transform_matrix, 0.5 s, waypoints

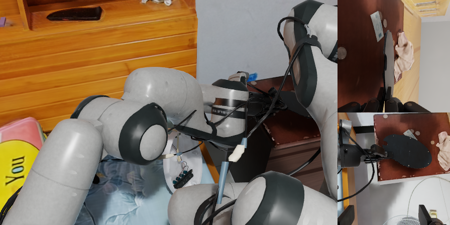R 222 -560 328, 33 -18 -93, -21 -97 11, 89. L 377 -611 85, -4 -93 -36, -1 -36 93, 6. Camera -353 52 915, 69 -25 -68, -34 -94 0
right matrix: 0.921 -0.213 0.326 0.222 -0.162 -0.971 -0.178 -0.560 0.355 0.111 -0.928 0.328; gripper: 0.089
left matrix: 0.999 -0.015 -0.038 0.377 -0.041 -0.364 -0.930 -0.611 0.000 0.931 -0.364 0.085; gripper: 0.006

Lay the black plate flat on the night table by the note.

right matrix: 0.921 -0.213 0.327 0.223 -0.162 -0.971 -0.178 -0.559 0.355 0.111 -0.928 0.328
left matrix: 0.999 -0.014 -0.041 0.378 -0.043 -0.362 -0.931 -0.610 -0.002 0.932 -0.362 0.080; gripper: 0.000
